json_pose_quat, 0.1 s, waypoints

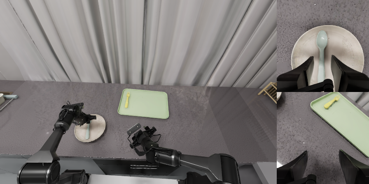R 227 -25 96, 71 24 -66, 55 -77 32, 62. L 277 315 77, 28 6 -96, 22 -97 1, 34. Camera -103 -18 787, 68 2 -73, 5 -100 2
{"right": {"position": [0.227, -0.025, 0.096], "rotation": [0.023, 0.847, 0.337, 0.410], "gripper": 0.062}, "left": {"position": [0.277, 0.315, 0.077], "rotation": [0.012, -0.983, -0.113, -0.144], "gripper": 0.034}}

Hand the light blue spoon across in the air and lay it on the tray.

{"right": {"position": [0.234, -0.014, 0.119], "rotation": [0.057, 0.829, 0.326, 0.450], "gripper": 0.061}, "left": {"position": [0.273, 0.314, 0.063], "rotation": [0.008, -0.987, -0.114, -0.115]}}
